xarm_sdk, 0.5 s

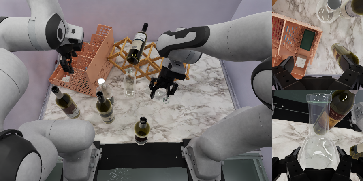R 226 -86 180, -60 31 -74, 7 94 34, 60. L 334 310 315, 1 0 -100, -100 0 -1, 85. Camera -165 40 935, 50 -2 -87, -2 -100 1
right.set_servo_cartesian([226.5, -86.2, 180.1, 155.2, -35.6, -169.0])
right.set_gripper_position(598)
left.set_servo_cartesian([334.2, 309.8, 314.8, -179.5, 0.0, -90.3])
left.set_gripper_position(850)

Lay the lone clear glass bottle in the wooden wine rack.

right.set_servo_cartesian([224.5, -42.8, 136.4, 150.1, -18.5, -187.8])
right.set_gripper_position(199)
